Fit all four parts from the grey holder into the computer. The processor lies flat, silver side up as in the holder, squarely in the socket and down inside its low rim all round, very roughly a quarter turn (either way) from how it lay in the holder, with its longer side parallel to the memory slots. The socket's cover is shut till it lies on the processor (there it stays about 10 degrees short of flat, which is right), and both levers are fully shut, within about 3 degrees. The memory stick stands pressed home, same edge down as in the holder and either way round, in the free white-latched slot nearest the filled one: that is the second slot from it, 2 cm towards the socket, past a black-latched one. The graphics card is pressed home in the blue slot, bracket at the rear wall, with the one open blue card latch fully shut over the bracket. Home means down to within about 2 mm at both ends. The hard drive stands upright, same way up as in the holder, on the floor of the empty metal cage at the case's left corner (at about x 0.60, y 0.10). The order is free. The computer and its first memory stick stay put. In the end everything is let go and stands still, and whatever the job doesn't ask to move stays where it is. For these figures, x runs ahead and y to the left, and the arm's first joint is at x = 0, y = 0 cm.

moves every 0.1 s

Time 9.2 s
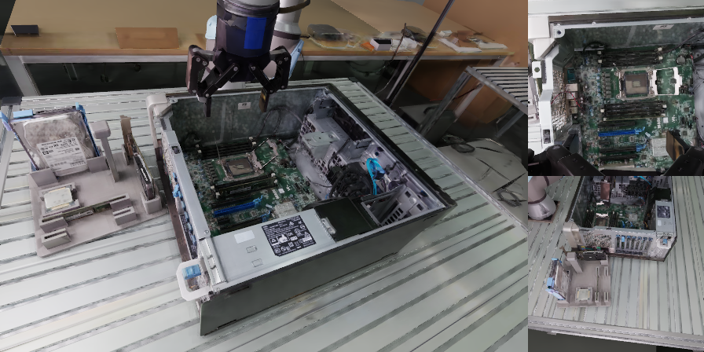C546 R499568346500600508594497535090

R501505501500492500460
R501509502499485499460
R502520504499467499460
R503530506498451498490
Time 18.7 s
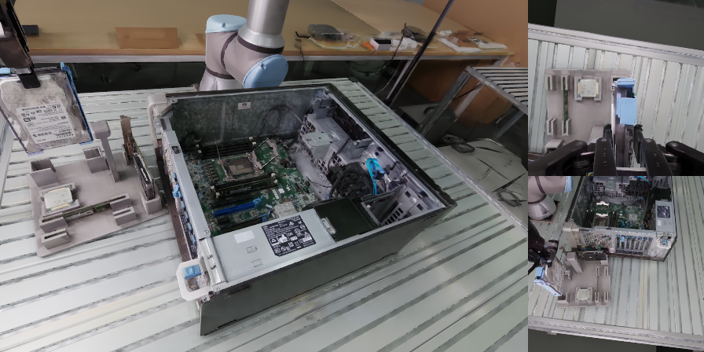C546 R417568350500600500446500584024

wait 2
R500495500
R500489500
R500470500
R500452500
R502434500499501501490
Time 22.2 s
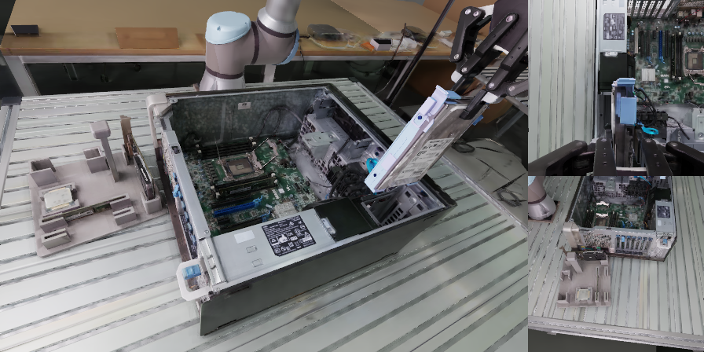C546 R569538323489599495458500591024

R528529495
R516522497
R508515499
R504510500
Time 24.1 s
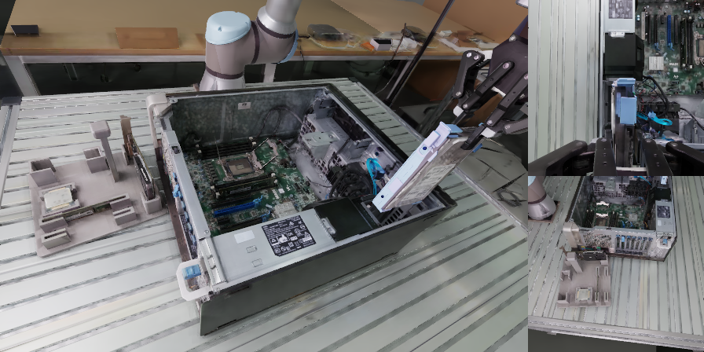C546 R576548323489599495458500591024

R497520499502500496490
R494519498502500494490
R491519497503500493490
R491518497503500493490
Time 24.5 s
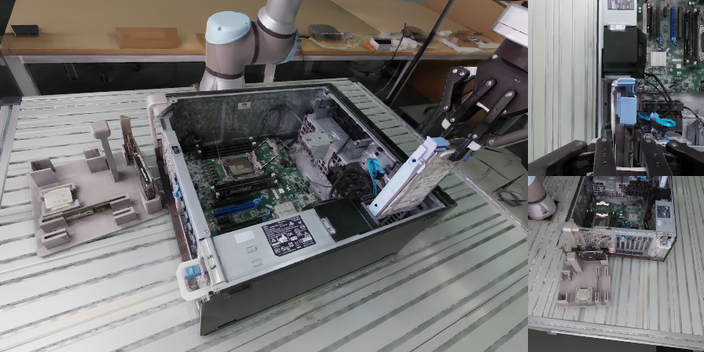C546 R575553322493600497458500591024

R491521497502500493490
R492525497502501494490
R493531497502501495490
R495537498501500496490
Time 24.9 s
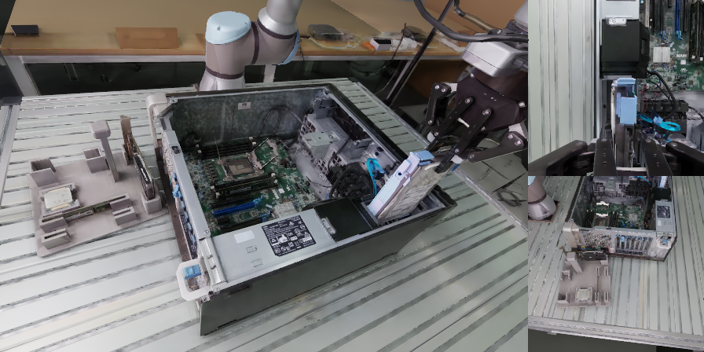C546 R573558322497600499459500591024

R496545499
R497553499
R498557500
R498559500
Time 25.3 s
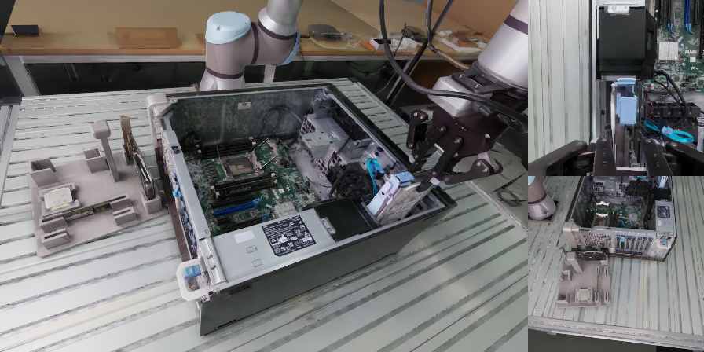C546 R572571321499600500458500591024

R499551500
R499542500
R499532500
R499524500
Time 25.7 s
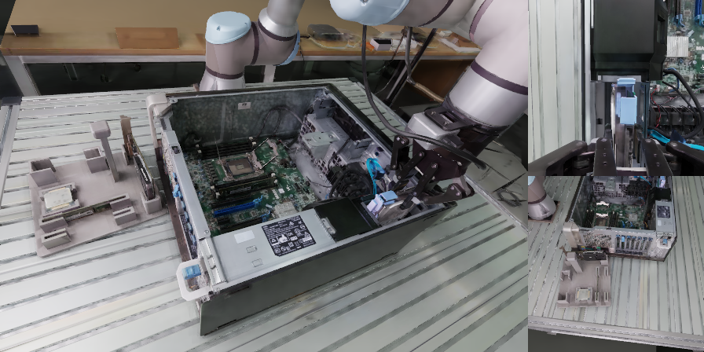C546 R572581321499600500458500591024

R499516500
R499510500
R499506500
R499503500
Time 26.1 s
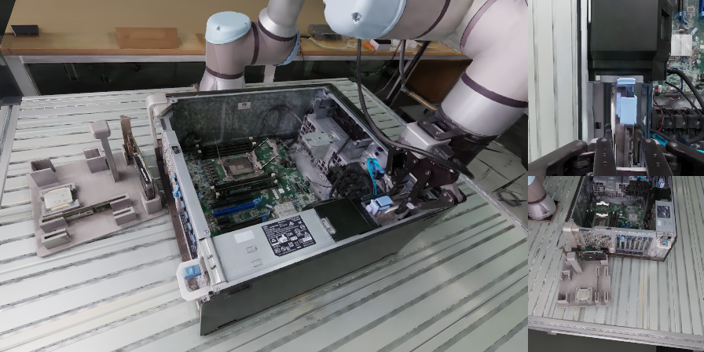C546 R572584321500600500458500591024

hold
hold
hold
R500500501501500500514
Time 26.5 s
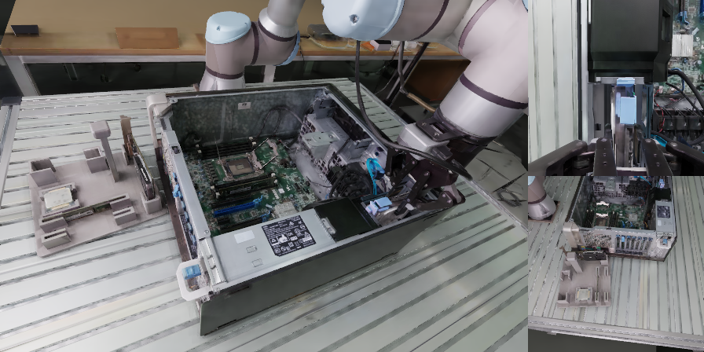C546 R572585321500600499458500591024

R500499501501500500508
R501499501501500500508
R501499501501500500508
R501499500500500500507
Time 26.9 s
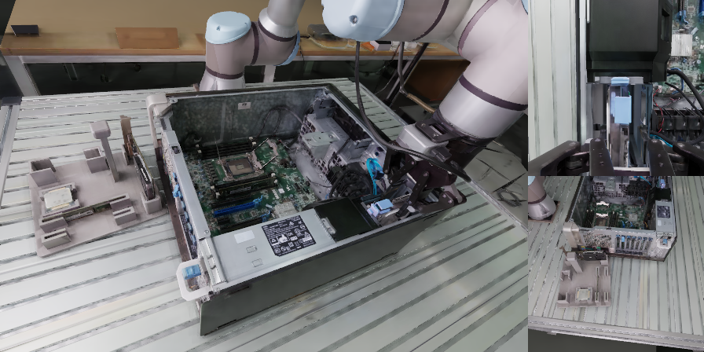C546 R572585321500600500458500591033

hold
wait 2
R500493500
R500488500
R498473501
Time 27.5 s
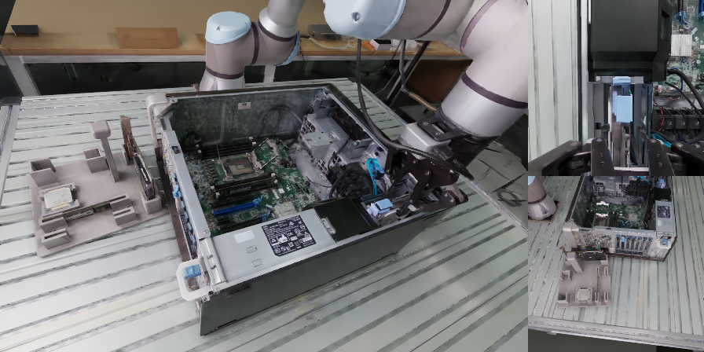C546 R572584321500600500458500591032

R496459501500502500500
R482457502500505500523
R469458502500509500523
R446469504500515500523
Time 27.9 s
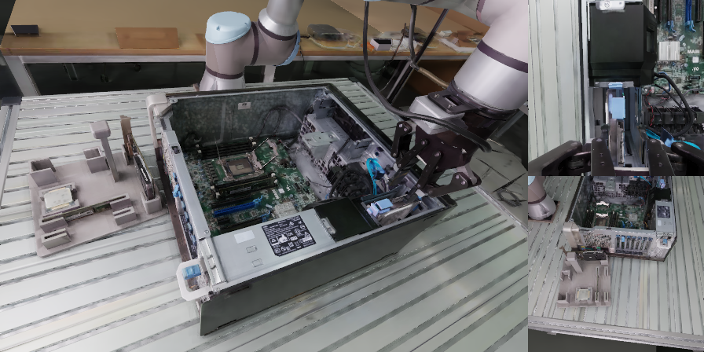C546 R570576322500600500460500592032

R427480505500520500523
R411490507500525500510
R400496509500527500500
R394499509500529500500
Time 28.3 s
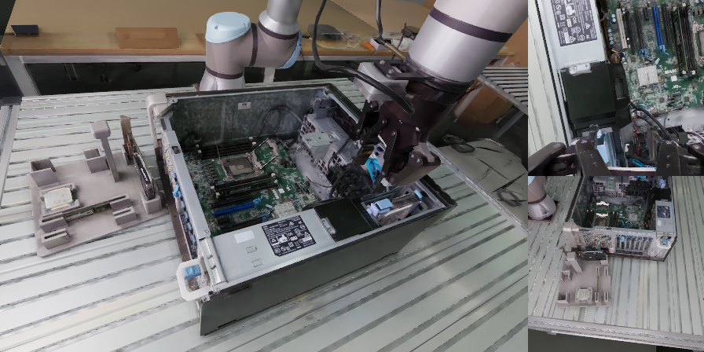C546 R549571322499600500479500598055

R391500510500530500500
R390501510500531500500
R389501510500531500500
R389502510500531500500
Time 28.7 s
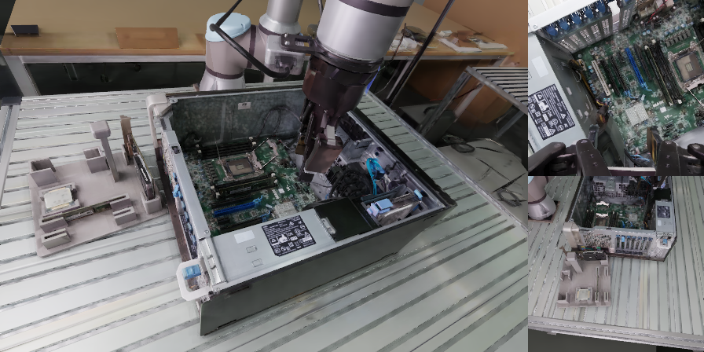C546 R527570323499600500501500600055

R389502510500531500500
R389502510500531500500
R389502511500531500500
R389504511500530500500
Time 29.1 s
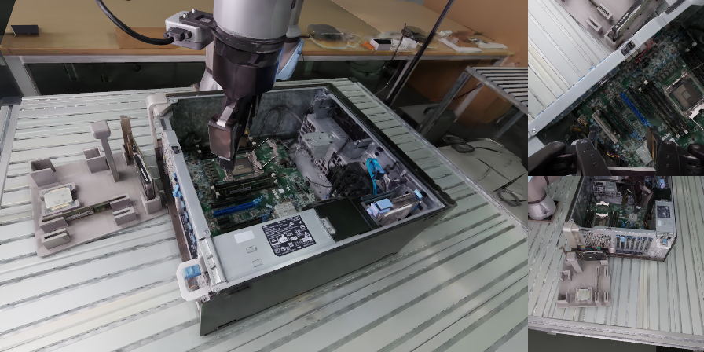C546 R500571325499600500527500596055

R389506511500530500500
R390511511499530500500
R390515511499529500500
R391521510499529500500
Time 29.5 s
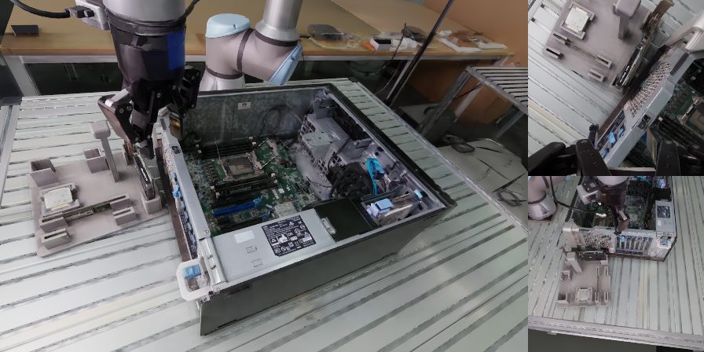C546 R470573327499600500552500585055

R392526510500528499500
R393532510500528499500
R394536510500527499500
R399539510500526500500
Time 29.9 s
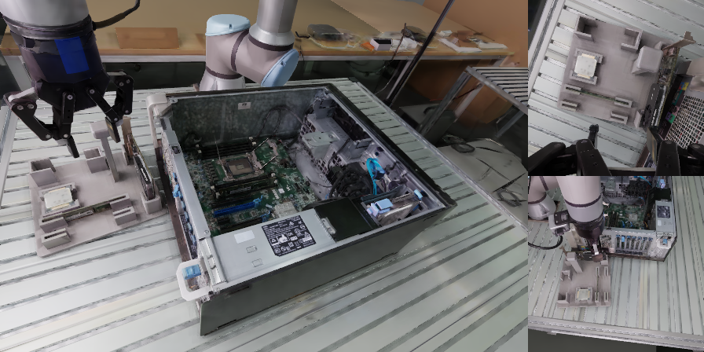C546 R448578328500600500568500573055

R403541509500525500500
R420545508500520500500
R437549506500516500500
R458544505500510500500
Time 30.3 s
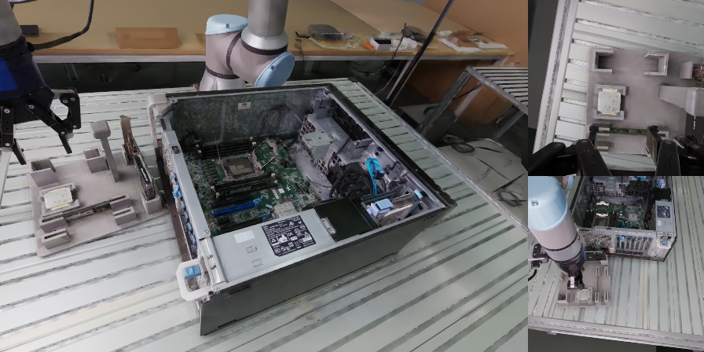C546 R425590329500600500582500558055

R474539503500506500500
R486528503500503500500
R493518502
R497511502
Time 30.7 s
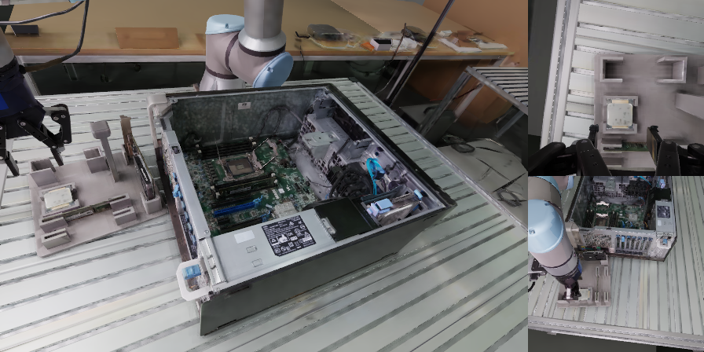C546 R420597329500600500584500555055

R499506502
R499504502
R500502501
hold
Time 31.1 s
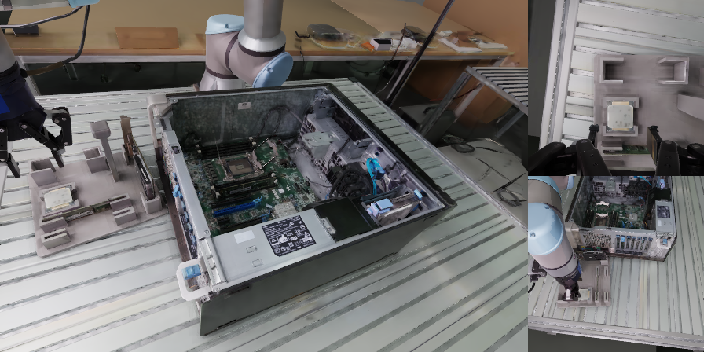C546 R420598330500600500584500554055

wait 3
R500506500
R500512500
R500528499500501500500
R500542499
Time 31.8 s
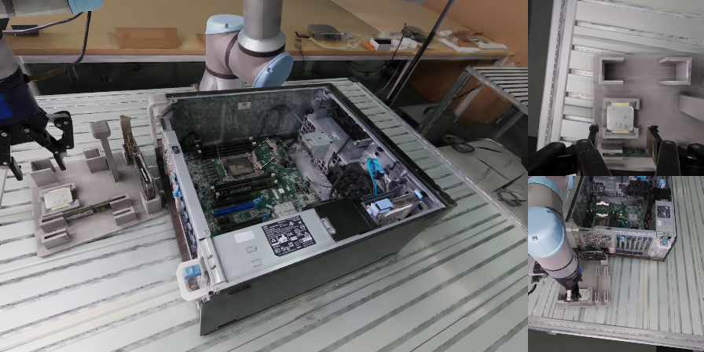C546 R420601330500600500584500554055

R500550499
R501554499
R501546499
R501537499
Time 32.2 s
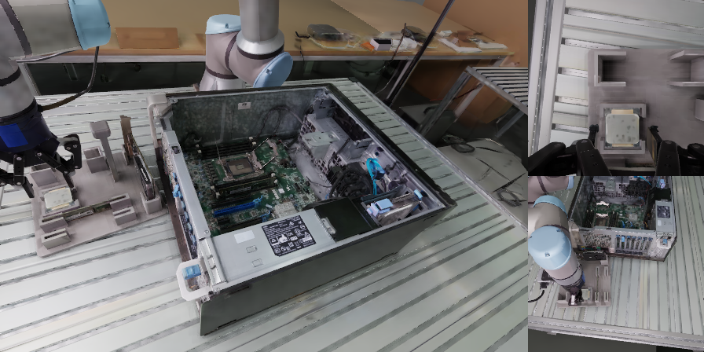C546 R419612330500600500584500554055

R501525499500500500495
R501515500500500500495
R501509500500500500495
R501505500
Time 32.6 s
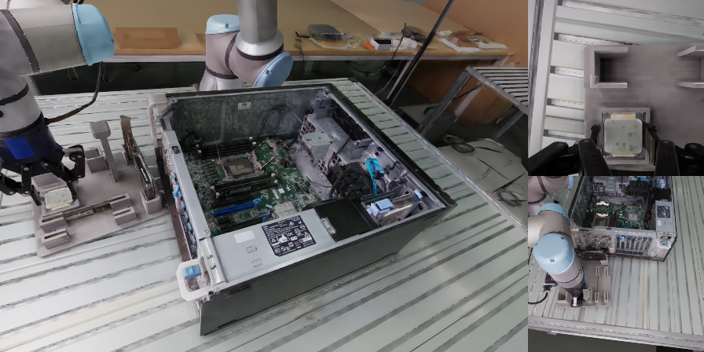C546 R420618330500600500584500554050

R501502499499500500460
R501501499499500500460
R500500499499500500460
R500500500500500500460
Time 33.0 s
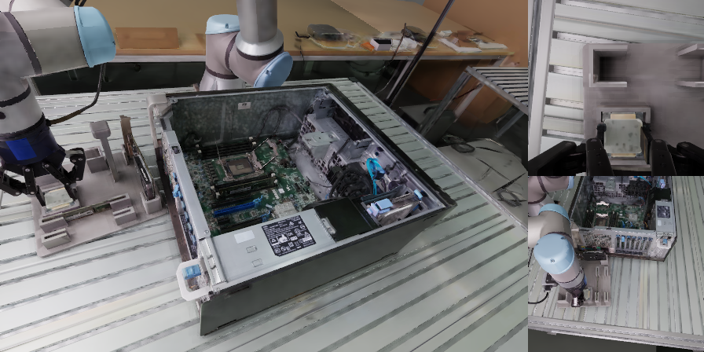C546 R420618330500600499584500554040

R500500500500500500460
R500499500500500500460
R500493500500500500460
R500486500
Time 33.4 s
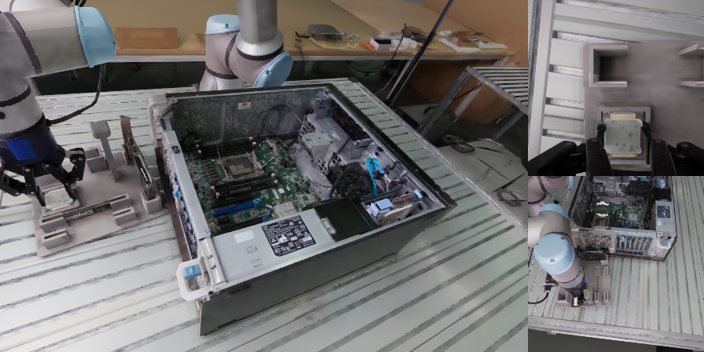C546 R420618330500600500584500554040

R500470500
R499454499
R499452499
R499455500
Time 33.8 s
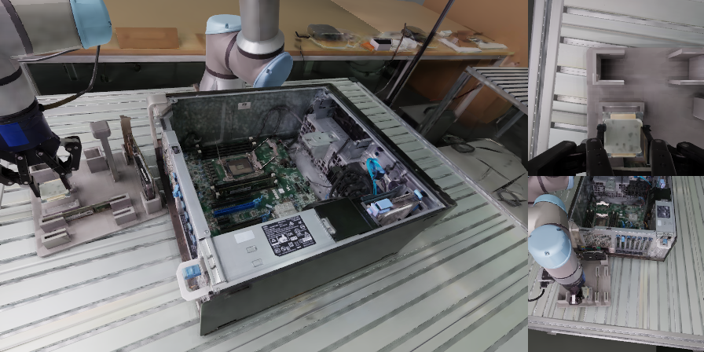C546 R420611330500600500584500554040

R499467500
R499478500
R499487500
R499492499
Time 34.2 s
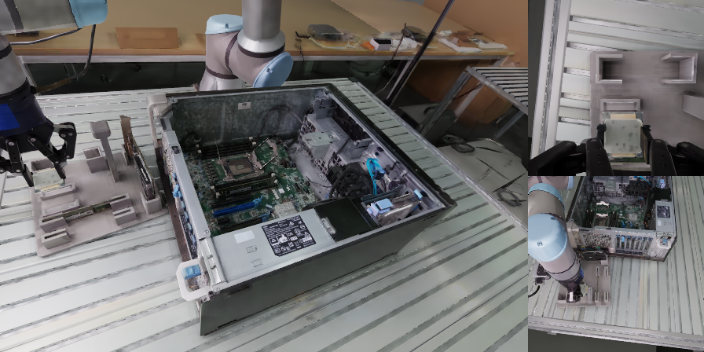C546 R420604330500600500584500553040

R498495499
R499498499
hold
hold
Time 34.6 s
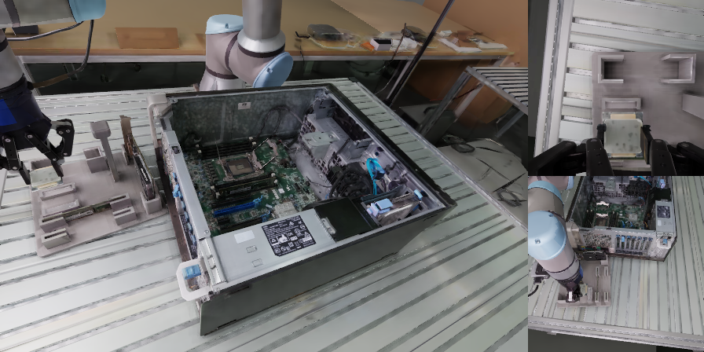C546 R420602329500600499584501554040

R500502500
R500502500
R500502500
R500503501
R501503501
R501502501
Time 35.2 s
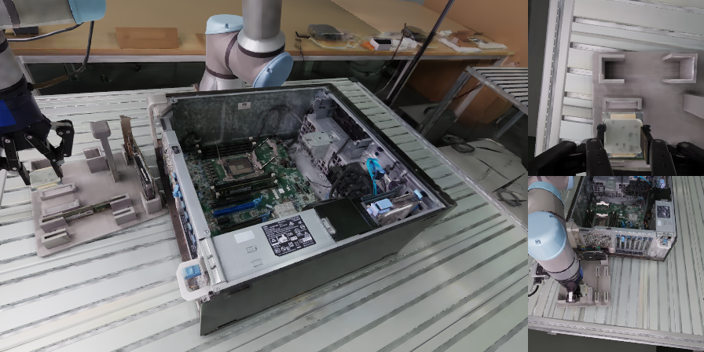C546 R420603329500600499584501554040

hold
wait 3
R500493500
R501487501
R507470503500497500490
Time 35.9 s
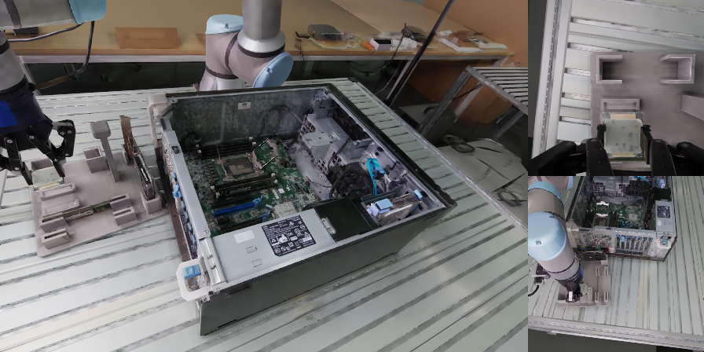C546 R420602330500600500584500554040

R513454504500494500490
R531440512500485500490
R549430518500478500490
R566428524500470500490
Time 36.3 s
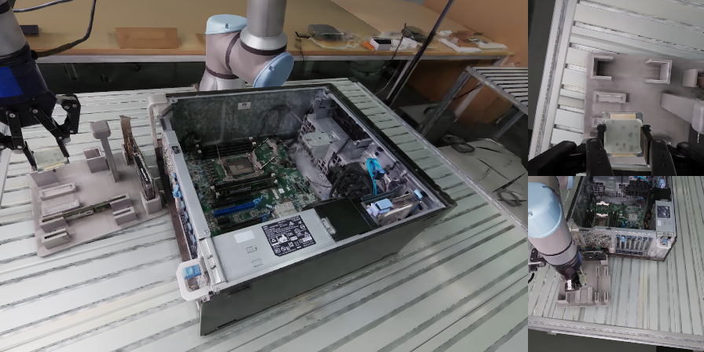C546 R424592332501600500580500559040

R578429529500465500490
R589440534500461500490
R596450538500458500490
R601465540500456500490
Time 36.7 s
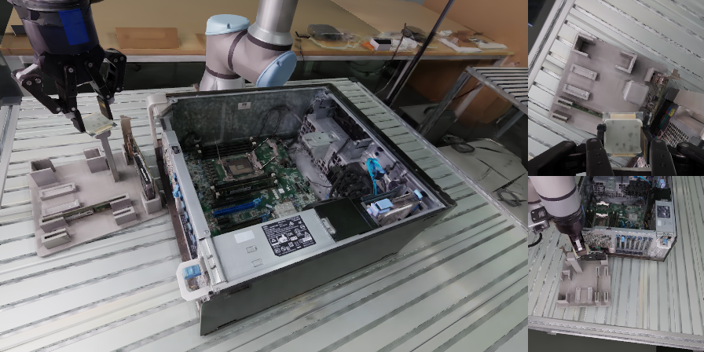C546 R443576339501600500560499580040

R605477542500455500490
R607487543500454500490
R609493544500454500490
R609497544500454500490
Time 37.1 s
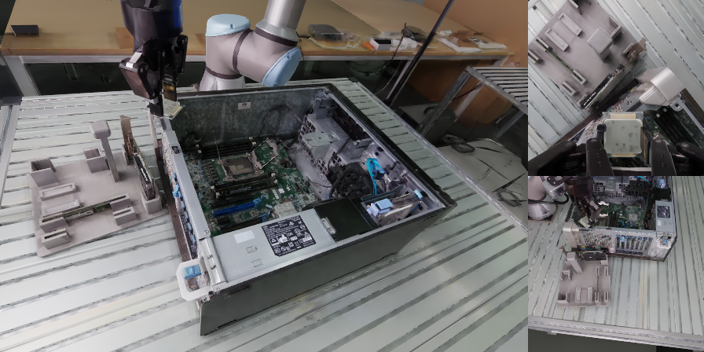C546 R472571351501600501521499598040

R608499544500454500490
R598507540500457500490
R588515536500459500490
R566536528500465500490
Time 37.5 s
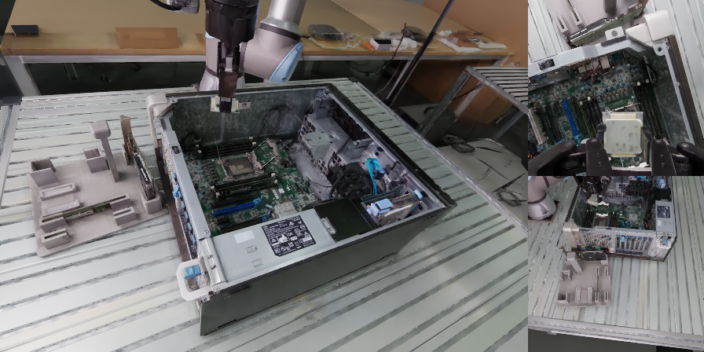C546 R493571360500600501489499599040

R547555520500469500490
R528577512500475500490
R516593507500480500490
R508597504500487500490
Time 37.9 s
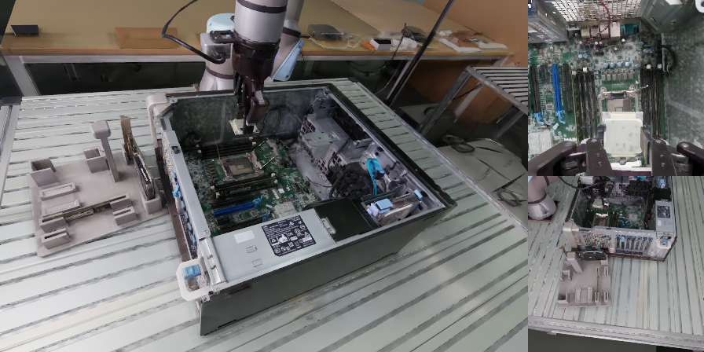C546 R504588364500600501464499593040

R504595503500492500490
R502577502500496500490
R502559502
R501538501
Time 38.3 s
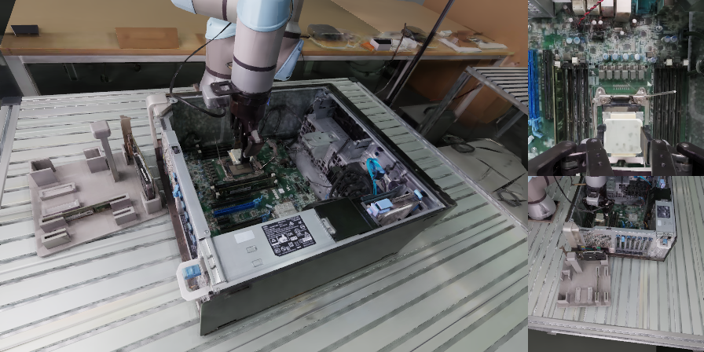C546 R505607365500600502459499591040

R501522501
R501512500
R500505500
R500502500
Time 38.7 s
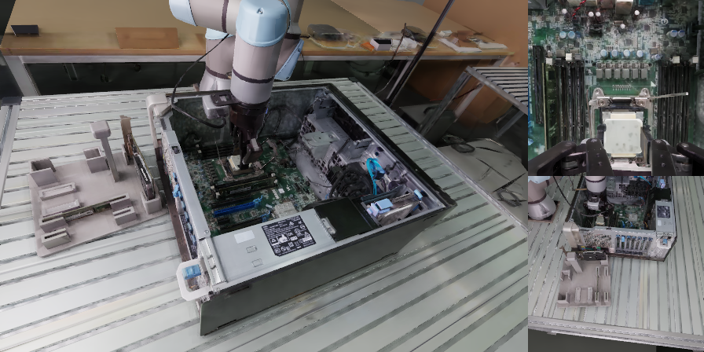C546 R505612365500600502459499591040

hold
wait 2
R500502499
R500504499
R501506499
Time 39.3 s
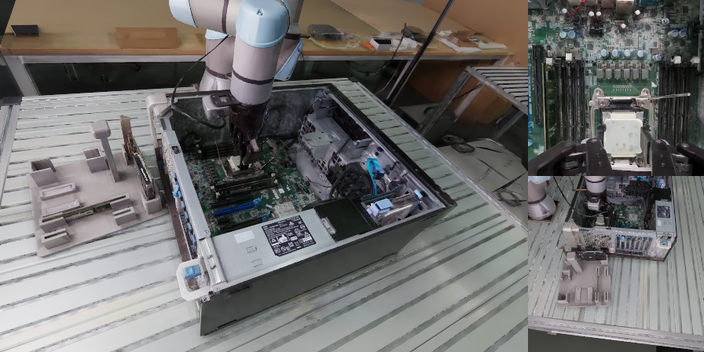C546 R505613365500600501459499591040

R501507500
R501507500
R500507500
R500505500
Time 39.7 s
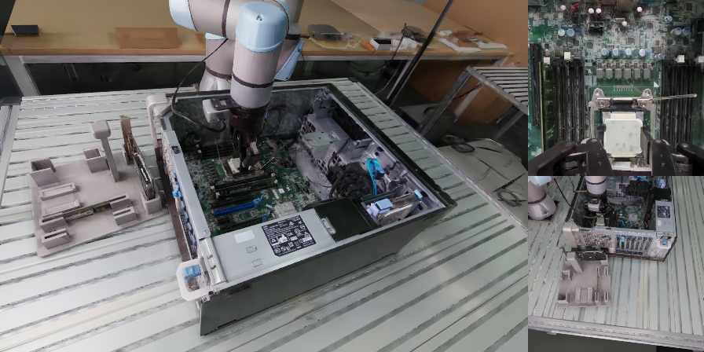C546 R505614365500600501459499591040

R500503500
hold
hold
hold
hold
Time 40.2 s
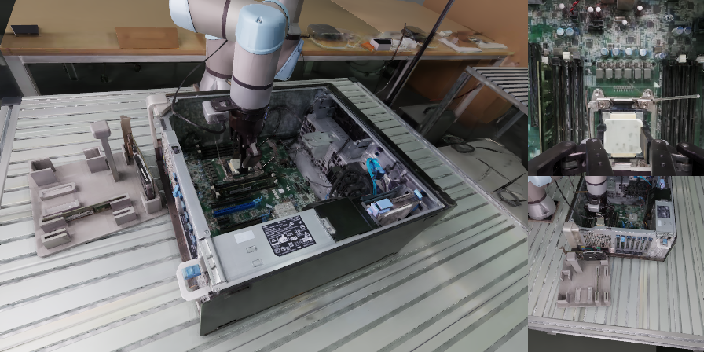C546 R505615365500600501459499591040

R500500500499500500514
R500499500499500500505
R500499500499500500505
R500499500500500500505
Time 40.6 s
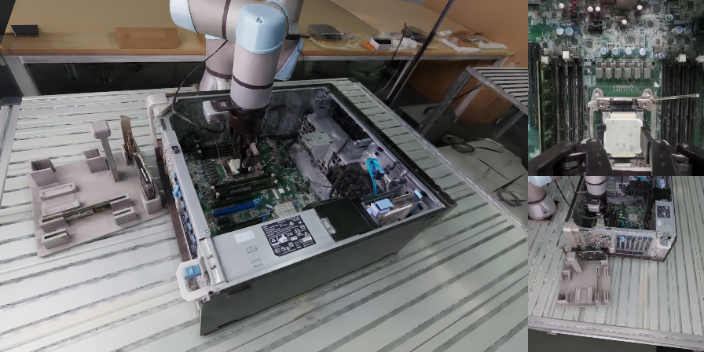C546 R505615365500600501459499591040

R500499500500500500505
hold
hold
hold
R500494499
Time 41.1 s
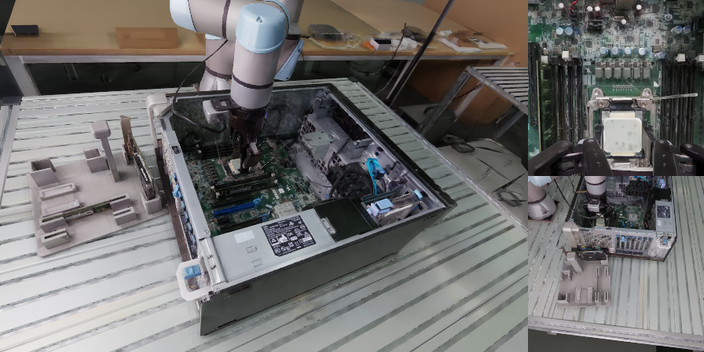C546 R505615365500600501459499591045

R500487499
R505473501500500500460
R509461504500500500460
R525452511499500500460
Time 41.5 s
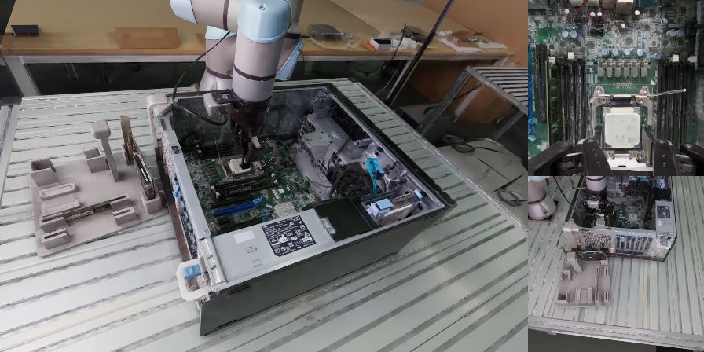C546 R506610365500600501459499591038

R540446518
R557456526499500500467
R570468531499500500484
R568485531500500500495
